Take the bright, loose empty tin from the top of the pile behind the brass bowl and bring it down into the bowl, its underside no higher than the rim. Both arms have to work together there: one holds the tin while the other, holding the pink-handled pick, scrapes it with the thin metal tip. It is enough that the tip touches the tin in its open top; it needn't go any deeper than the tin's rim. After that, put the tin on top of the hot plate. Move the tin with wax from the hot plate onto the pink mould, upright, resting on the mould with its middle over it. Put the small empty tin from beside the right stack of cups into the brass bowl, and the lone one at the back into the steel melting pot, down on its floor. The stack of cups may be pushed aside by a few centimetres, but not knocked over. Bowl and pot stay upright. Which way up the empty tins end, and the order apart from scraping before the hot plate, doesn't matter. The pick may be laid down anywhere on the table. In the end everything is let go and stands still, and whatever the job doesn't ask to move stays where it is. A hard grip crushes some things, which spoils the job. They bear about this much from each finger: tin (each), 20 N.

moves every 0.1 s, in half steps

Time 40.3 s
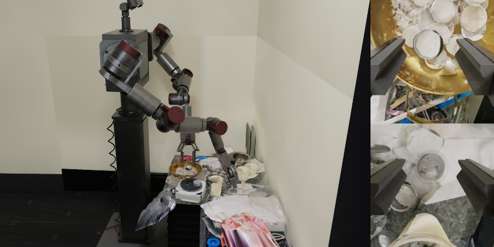C520 R556727641535594506520499402052e475629598 L500724695502598478401500489051e497617775

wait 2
R502508500 L502506500
R504518500 L504514498
R504522502 L502516498
R505522506 L500516498
R505520506 L500518500
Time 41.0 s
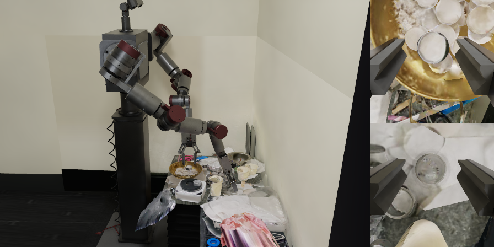C520 R557732641535594506520499402052e476628601 L502727695503597478401500489051e495617774

R502520504 L500518500
R502520502 L500518500
R500520502 L498516498
R500518504 L498514498e499494492
R500518504 L498514500e501494492
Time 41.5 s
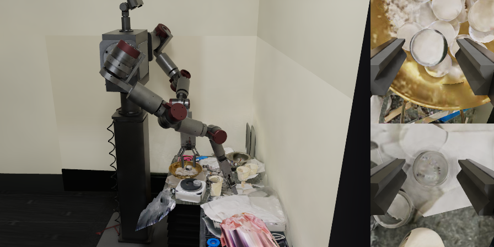C520 R558737641535594506520499402052e477627605 L501732695502598478401500489051e493618772

R500512504 L502508500
R500506502 L500504500
R500502500500500500495 L500502500500500500495
R500500502500500500495 L500500500500500500495
R500500502500500500491 L500500500500500500491
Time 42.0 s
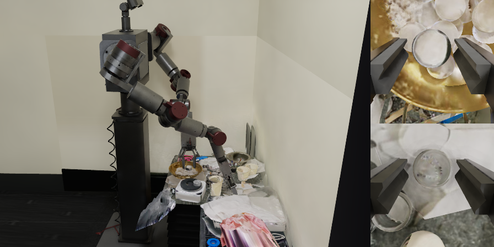C520 R558739641535594506520499402048e477626607 L501732695502598478401500489047e493618772

R500500500500500500491 L500500500500500500491
R500500500500500500491 L500500500500500500491
R500500500500500500491 L500500500500500500491
R500500500500500500491 L500500500500500500491
R500500500500500500491 L500500500500500500491
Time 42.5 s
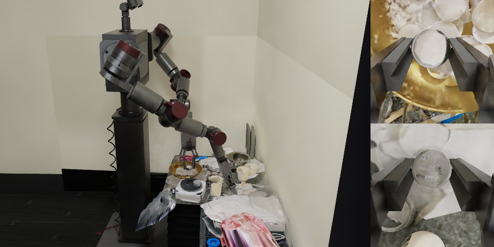C520 R558739641535594506520499402035e477626607 L501732695502598478401500489036e493617772

R500500500500500500491 L500500500500500500495
R500500500500500500495 L500500500500500500495
R500500500500500500495 L500500500500500500495
R500490500500500500495 L500490500500500500506
R500480500500500500506 L500482500
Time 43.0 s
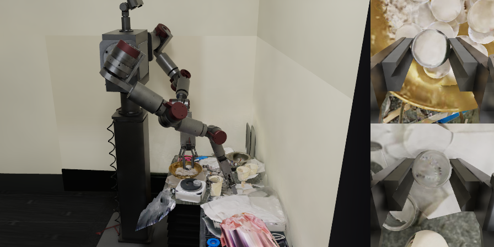C520 R558737642535593507520500402035e477626606 L500731695502598478401500489036e494617772

R500478496 L502478500
R500480496 L504478502
R500480496 L504476502
R500480498 L504476502
R500480498 L504478500e520482502
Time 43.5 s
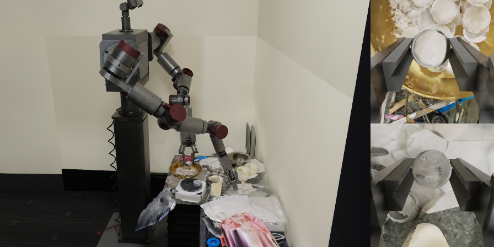C520 R558732642535593506520499402035e477627602 L500726695502598478401500489036e497616774

R500478498 L504478500e520482502
R500478496 L506476499
R500478496 L502476500
R500480498 L502478500
R500480498 L504478502
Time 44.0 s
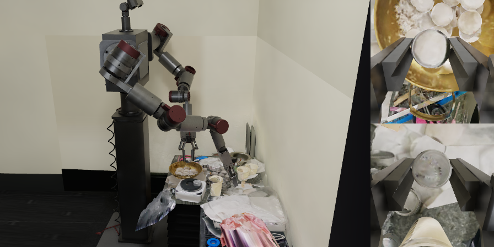C520 R558726642535593506520499402035e476628599 L500720695502598478401500489036e501613775

R500488498 L504488502
R500496498 L504496500
R500500498
hold
hold
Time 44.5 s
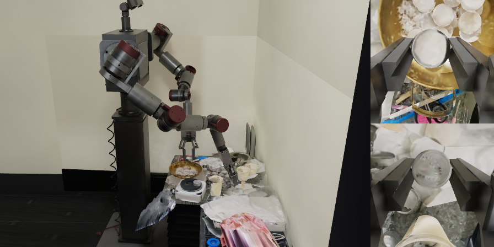C520 R558724641535593506520499402035e476628598 L501719695502598478401500489036e502611776

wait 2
L508498501500502496500e504498504
L528496503497506488500e517490510
L549494511494514481500e532476521
L561494526494522477500e546464531
L557498546494526477500e555454541
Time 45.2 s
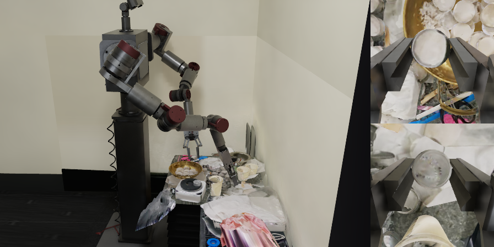C520 R558724641535593506520499402035e476628598 L509718698512595473401513500036e509606780

L540506572498528482500e555448549
L517514601503528492500e554442553
L491518626506524501500e550440557
L469516644509520509500e544440560
L451508646510512517500e536444559
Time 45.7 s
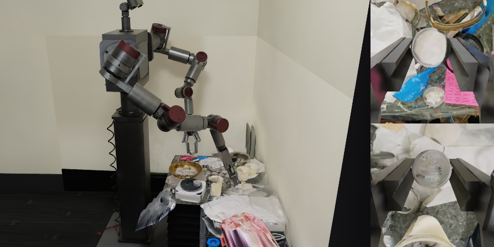C520 R558724641535593506520499402035e476628598 L505722728505596474403511522037e521593793

L445500630510506519500e527452551
L452496600508502517500e518464540
L470494559505500512500e511478525
L492496523e505490510
L500500504
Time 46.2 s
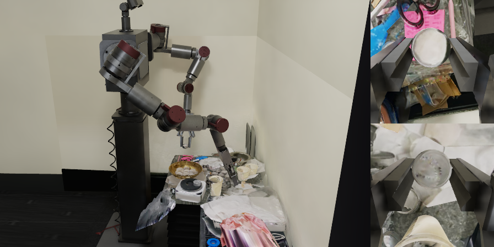C520 R558724641535593506520499402035e476628598 L496721745495598479403500524037e525586800

L500500500
hold
hold
R481502528500494500500e493504507
R427506594498474500500e476516523
R357506670496450502500e458526541
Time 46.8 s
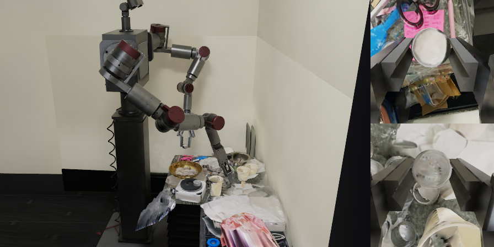C520 R548725654534594509532498405035e473630601 L496721745494598479403500524037e525586800

R297500712498436502500e443528554
R263488718502432502500e435528555
R275480678504442502500e442522546
R347480611504462500500e461512530
R434490543502484500500e483506512
